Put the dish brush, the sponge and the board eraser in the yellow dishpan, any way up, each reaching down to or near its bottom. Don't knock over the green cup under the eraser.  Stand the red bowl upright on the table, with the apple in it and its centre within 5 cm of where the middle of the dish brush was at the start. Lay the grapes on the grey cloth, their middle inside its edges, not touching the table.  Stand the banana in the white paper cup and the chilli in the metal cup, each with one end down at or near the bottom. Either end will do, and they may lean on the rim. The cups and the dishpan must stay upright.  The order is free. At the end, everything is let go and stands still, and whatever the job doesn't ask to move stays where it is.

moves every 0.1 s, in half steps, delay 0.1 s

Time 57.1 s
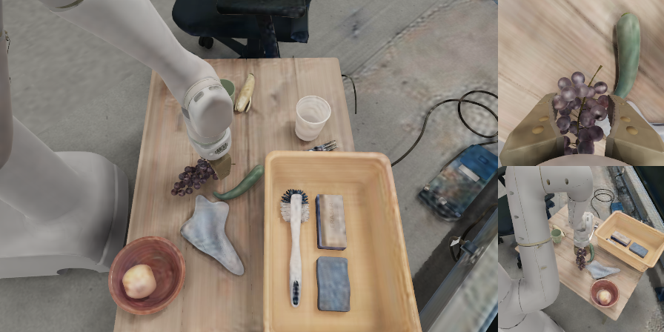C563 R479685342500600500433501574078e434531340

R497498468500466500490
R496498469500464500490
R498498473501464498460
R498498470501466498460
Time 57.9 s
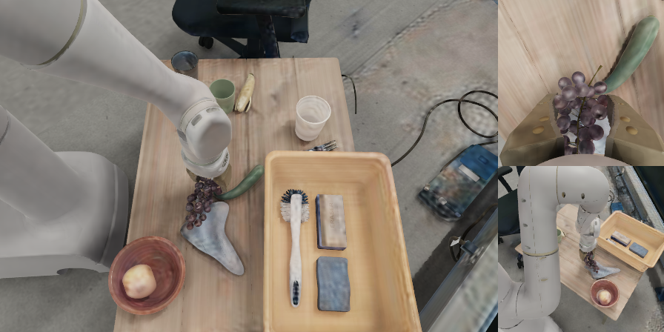C563 R478684331500600500405500532076e432531325

R498500470501464498490
R496500469500466500490
R496498469500464500490
R498498470500464500490
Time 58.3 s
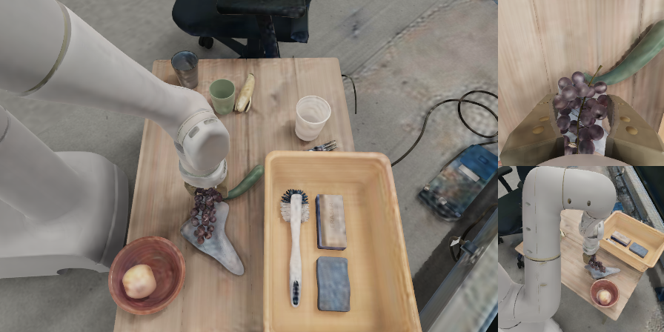C563 R477684324500600500400500501076e431532318

R496498469500466500490
R498500473502468501490
R499500482502480501490
R498500483501484498490
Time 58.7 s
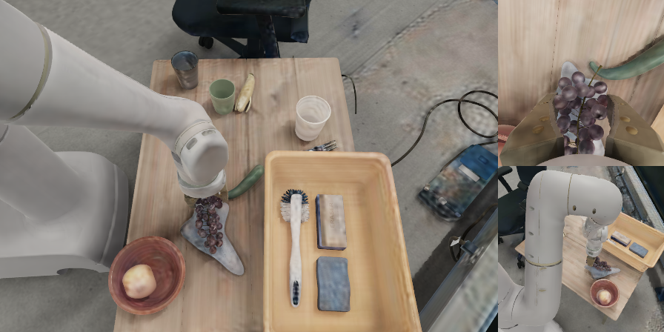C563 R476684319500600500402500478076e429532313

R498500486501482498490
R498500486500484500490
R500500487500486500490
R500500493500490500490
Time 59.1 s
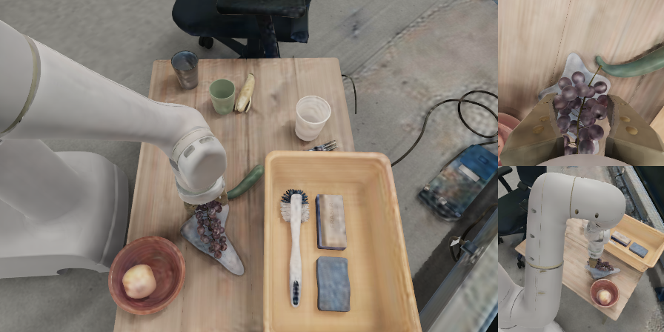C563 R476684316500600500406500466076e428532310

R499500492500490500490
R499500492500486500490
R500500490500488500490
R501500496
